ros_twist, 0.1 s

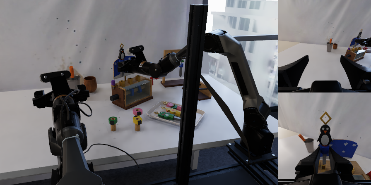R 476 71 216, 84 53 -8, 53 -84 -1, 24. L 181 327 221, 98 15 -11, 15 -99 2, 100. Camera -578 232 528, 90 -20 -40, -22 -98 0

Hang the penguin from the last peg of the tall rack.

right_twist: {linear: {x: 0.004, y: -0.001, z: -0.002}, angular: {x: 0.00, y: 0.00, z: 0.00}}
right_gripper: {position: 0.019}
left_twist: {linear: {x: 0.000, y: 0.000, z: 0.000}, angular: {x: 0.00, y: 0.00, z: 0.00}}
left_gripper: {position: 0.100}
